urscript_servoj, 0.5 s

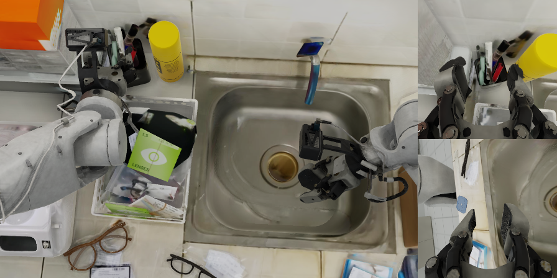R joints -1 -35 -9 -78 33 -53 73, 377 -190 140, -32 70 -64, 81 -15 -57, 38. L joints -15 -57 34 -89 -45 41 17, 642 191 193, 87 1 -49, 3 -100 4, 55. Camera 235 -3 1118, 24 0 -97, 1 -100 0
servoj([-0.0146, -0.6155, -0.1591, -1.3573, 0.5733, -0.9238, 1.2727]) # right
rq_move(175) # right
servoj([-0.2678, -0.9954, 0.5907, -1.5491, -0.7783, 0.7228, 0.2965]) # left
rq_move(138) # left

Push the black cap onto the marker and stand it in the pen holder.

rq_move(173) # right
servoj([-0.2993, -0.9633, 0.5885, -1.6148, -0.7835, 0.7541, 0.3009]) # left
rq_move(115) # left
